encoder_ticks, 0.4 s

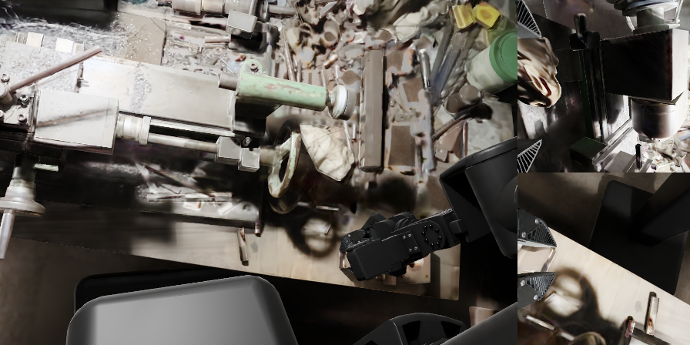R joints 24 -165 38 -143 -34 -23 3, 155 -308 83, -16 20 -97, 95 31 -10, 31. L joints 43 29 84 -149 40 67 -62, 259 436 240, 74 -32 -59, -39 -92 1, 108. Camera 160 1 858, 18 -19 -97, -4 -98 18
2325,170,2477,420,1665,1787,2083,31,2539,2375,3006,352,2506,2816,1337,108

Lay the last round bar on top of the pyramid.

2403,204,2218,428,1795,1844,2193,30,2539,2375,3006,352,2506,2816,1337,108
